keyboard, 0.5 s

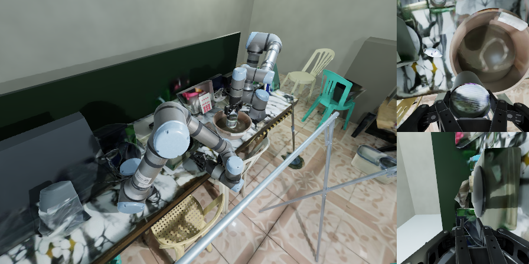R -30 790 686, -76 0 65, 0 100 0, 28. L 236 722 976, 0 100 0, 83 0 56, 73. Camera 1720, 0 67 75, 100 -1 0

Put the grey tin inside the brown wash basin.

L> d13 f81 w49 x21
